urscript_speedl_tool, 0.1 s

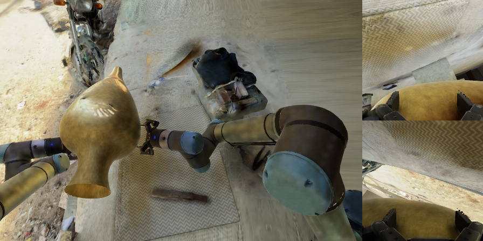R -289 691 445, -83 40 40, -22 43 -88, 88. L -506 692 442, 85 39 36, -22 -37 90, 87. Camera 925, -11 80 59, 99 14 0

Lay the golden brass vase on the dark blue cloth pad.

speedl(in_tool([-0.020, -0.022, -0.024, 0.00, 0.00, 0.00]), a=5) # right
rq_move(0) # right
speedl(in_tool([-0.032, 0.012, -0.003, 0.00, 0.00, 0.00]), a=5) # left
rq_move(2) # left
